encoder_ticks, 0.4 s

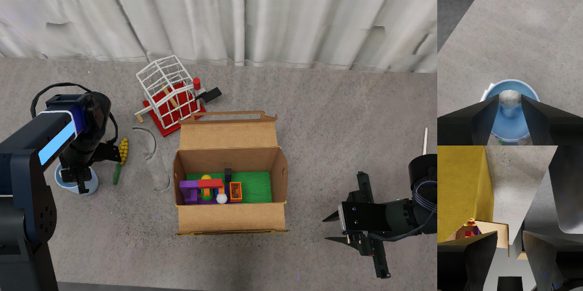R joints -13 92 59 -70 -43 -112, 242 -193 241, -3 70 -71, -100 -5 0, 29. L joints 3 135 96 -61 -33 68, 385 370 118, -21 55 -81, 94 35 -1, 30. Camera 138 -3 873, 39 2 -92, 2 -100 -2
1901,3093,2714,1253,1564,777,29,2084,3580,3136,1352,1668,2823,30

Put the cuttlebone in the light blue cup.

1901,3093,2714,1253,1564,777,29,2084,3608,3121,1404,1675,2824,43
